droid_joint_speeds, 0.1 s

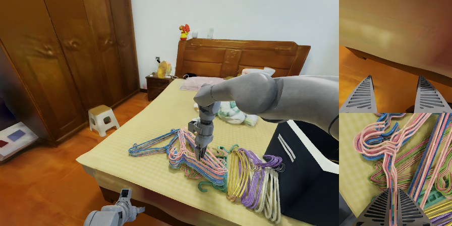R joints 48 4 -157 -38 111 -56 39, 584 -146 142, -3 0 -100, 67 -75 -2, 17. L joints 68 0 0 -102 0 55 -1, 433 229 -100, 50 -1 -86, -1 -100 0, 119. Base. Camera 42 26 748, 86 0 -50, 1 -100 1

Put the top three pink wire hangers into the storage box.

[-0.02, 0.01, -0.01, 0.01, -0.04, 0.00, 0.00, 0.85, 0.00, 0.00, 0.00, 0.00, 0.00, 0.00, 0.00, 0.01, 0.000, 0.000, 0.00]
